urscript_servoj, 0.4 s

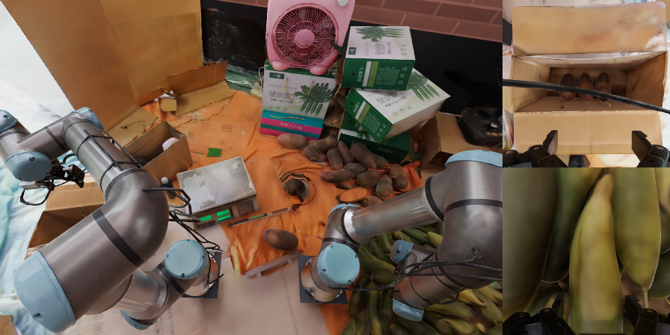R joints -22 -70 150 -173 -89 -189, 7 -581 107, -1 -5 -100, -98 21 0, 74. L joints 138 -93 106 -103 -90 38, 209 652 421, -1 0 -100, -18 98 0, 88. Camera -195 43 1211, 54 0 -84, 4 -100 2
servoj([-0.3763, -1.2133, 2.6144, -3.0262, -1.5607, -3.3016]) # right
rq_move(39) # right
servoj([2.4043, -1.6222, 1.8586, -1.8030, -1.5715, 0.6582]) # left
rq_move(0) # left

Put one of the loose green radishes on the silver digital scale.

servoj([-0.3769, -1.1836, 2.6158, -3.0550, -1.5612, -3.3024]) # right
rq_move(38) # right
